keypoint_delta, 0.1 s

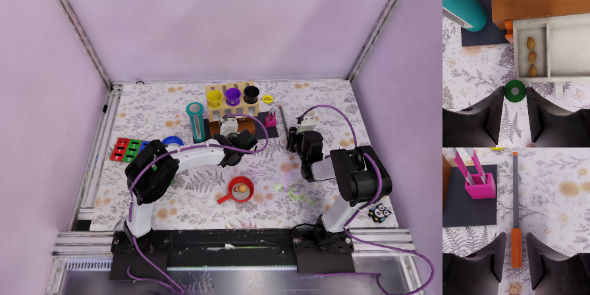R 268 904 579, -10 35 93, 100 3 9, 29. L -15 896 505, -18 69 70, 98 15 10, 29. Camera 967, -2 86 50, 100 2 0

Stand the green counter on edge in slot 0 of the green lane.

R500500500495500499504500500 L479457481493502492550515500
